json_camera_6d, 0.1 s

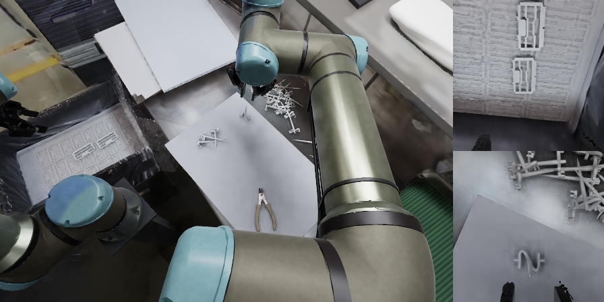R 65 -168 741, 0 39 92, 91 38 -16, 31. L -606 -95 812, 39 5 92, -61 -73 30, 66. Camera 760, 1 -39 -92
{"right": {"position": [0.065, -0.168, 0.741], "rotation": [0.416, -0.835, 0.360, 0.909, 0.384, -0.161], "gripper": 0.031}, "left": {"position": [-0.606, -0.095, 0.812], "rotation": [-0.687, 0.682, 0.251, -0.613, -0.729, 0.304], "gripper": 0.066}}

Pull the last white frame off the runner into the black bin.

{"right": {"position": [0.065, -0.176, 0.721], "rotation": [0.416, -0.837, 0.356, 0.909, 0.384, -0.160], "gripper": 0.031}, "left": {"position": [-0.606, -0.095, 0.812], "rotation": [-0.687, 0.681, 0.251, -0.613, -0.730, 0.303], "gripper": 0.066}}
